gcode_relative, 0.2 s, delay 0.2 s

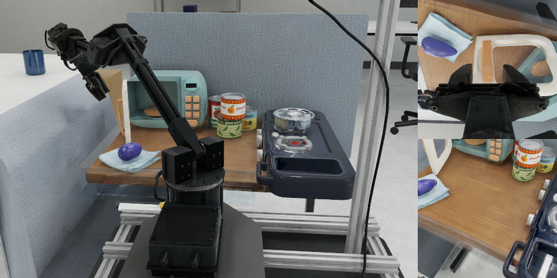R 350 269 147, 14 -50 -86, 97 25 2, 39. Camera -598 -76 398, 93 8 -36, 9 -100 0

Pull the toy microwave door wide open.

G91 G1 X0.1 Y0.0 Z1.7 A0.0 B0.0 C0.0 S39.7
